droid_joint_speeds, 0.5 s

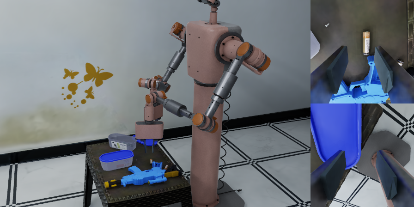R joints 122 -87 -133 -90 25 111 108, 301 -124 72, 0 0 -100, -87 -50 0, 37. L joints -123 -85 164 -88 -33 92 34, 415 130 79, 1 -1 -100, -96 29 -1, 33. Camera 934 1684 941, -32 -88 -34, -94 34 0

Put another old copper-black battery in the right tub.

[0.00, 0.00, 0.00, 0.00, 0.00, 0.00, 0.00, 0.53, 0.23, -0.07, -0.23, 0.04, 0.27, 0.05, 0.20, 0.60]
